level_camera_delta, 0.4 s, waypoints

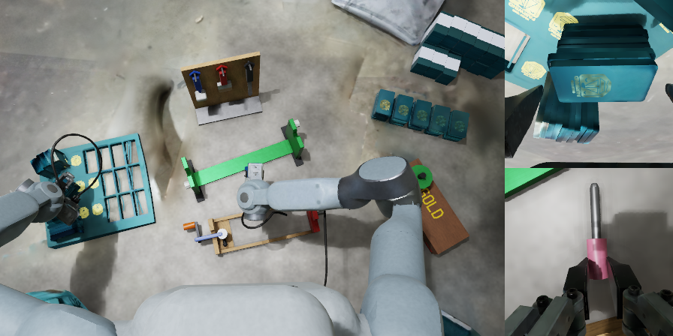R 9 1311 226, 1 98 21, 100 0 -3, 16. L -604 1216 212, -33 91 26, -60 1 -80, 100. Camera 1329, 0 97 23, 100 0 0

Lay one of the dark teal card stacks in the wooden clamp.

R503487500500500500484 L500499501500500500501
